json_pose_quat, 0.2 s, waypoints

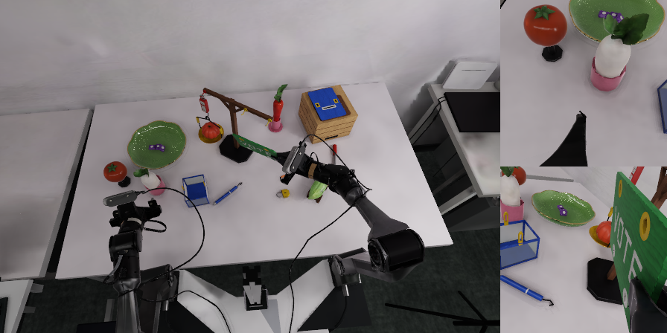R 328 -99 238, 60 73 -32, 80 -52 29, 5. L 208 342 204, 73 17 -66, 22 -98 -1, 76. Camera -148 1 1034, 49 -1 -87, -7 -100 -3
{"right": {"position": [0.328, -0.099, 0.238], "rotation": [0.165, -0.671, -0.459, -0.559], "gripper": 0.005}, "left": {"position": [0.208, 0.342, 0.204], "rotation": [0.052, -0.906, -0.097, -0.408], "gripper": 0.076}}

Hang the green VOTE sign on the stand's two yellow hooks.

{"right": {"position": [0.350, -0.079, 0.250], "rotation": [0.251, -0.694, -0.400, -0.543], "gripper": 0.000}, "left": {"position": [0.208, 0.343, 0.204], "rotation": [0.052, -0.906, -0.098, -0.408], "gripper": 0.077}}
